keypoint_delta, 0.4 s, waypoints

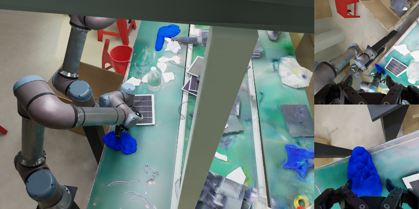R -196 1290 784, -16 93 -34, 39 37 84, 88. L -203 922 1354, -36 53 -77, 75 65 9, 87. Camera 1320, 0 79 61, 100 0 0

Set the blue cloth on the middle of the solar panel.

R499508499502502504498499496 L500500500503503501496497500
